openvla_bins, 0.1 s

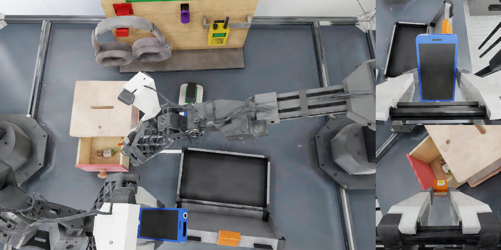R -134 33 658, -70 22 68, 43 -62 65, 19. L -55 167 488, 73 23 64, -3 95 -30, 52. Camera 792, 1 -30 -96

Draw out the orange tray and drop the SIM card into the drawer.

118 131 126 125 129 131 15 128 128 128 128 128 128 149
